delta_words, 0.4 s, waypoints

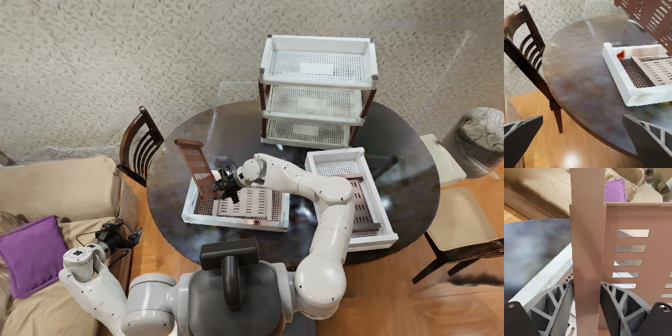R -174 1074 605, -72 69 -6, -43 -38 82, 22. L -488 1058 453, 25 59 77, 96 -3 -30, 80. Camera 1256, -2 82 57, 100 2 0

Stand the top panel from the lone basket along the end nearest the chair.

R left 78 up 6 near 24 tipnear 17 cw 14 tipleft 17 close 22
